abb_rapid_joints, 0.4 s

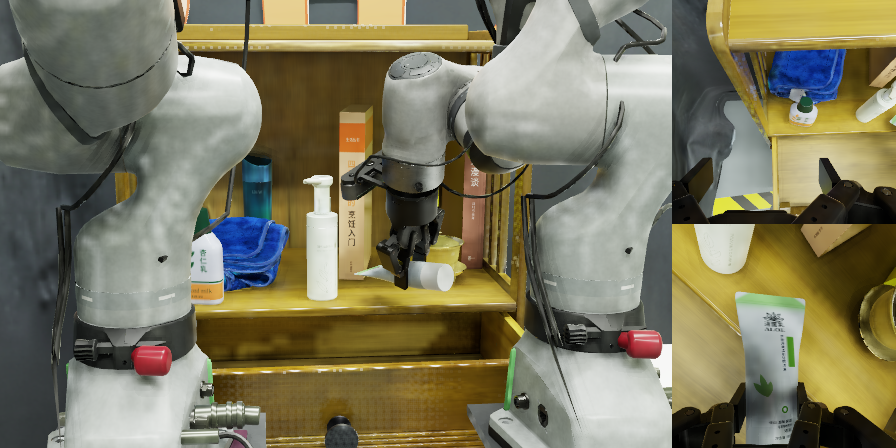R joints -12 5 19 -153 -95 172 55, 423 -124 62, 39 -7 -92, 63 -71 32, 43. L joints 4 -64 5 -161 1 126 9, 351 274 391, 49 0 -87, -5 -100 -2, 88. Camera -813 103 416, 97 -9 -22, -9 -100 0
T_ROB_R: MoveAbsJ [-12.4,5.5,19.0,-152.9,-95.2,171.8,55.0], vmax, fine, tool0;
T_ROB_R: g_MoveTo 42.7;
T_ROB_L: MoveAbsJ [4.0,-64.0,4.9,-161.5,1.5,126.4,8.6], vmax, fine, tool0;
T_ROB_L: g_MoveTo 88.4;

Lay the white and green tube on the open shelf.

T_ROB_R: MoveAbsJ [-14.4,14.3,16.5,-142.5,-103.9,175.5,45.7], vmax, fine, tool0;
T_ROB_R: g_MoveTo 3.2;
